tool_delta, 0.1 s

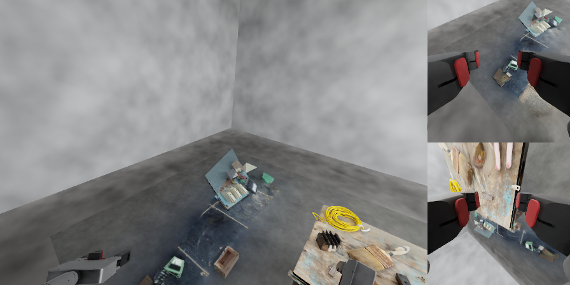R 486 757 424, 37 76 53, -51 64 -57, 106. L -439 832 579, -4 67 74, 100 3 3, 106. Base. Camera 824, 1 40 92, 100 -3 0

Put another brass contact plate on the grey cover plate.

R508510508502502500500 L500500500500500500500 B500500501
